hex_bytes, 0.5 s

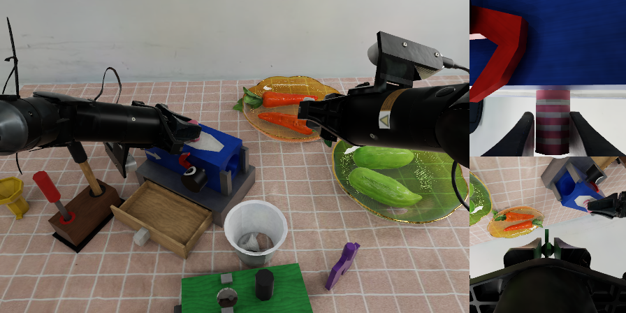R 109 292 355, -35 59 72, -92 -35 -16, 17. L -89 387 452, 70 50 50, -60 4 80, 19. Camera 529, -2 71 70, 100 3 0

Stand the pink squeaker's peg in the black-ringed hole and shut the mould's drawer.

800800800800800800FFF7FE7FC80480B80D7F09B6
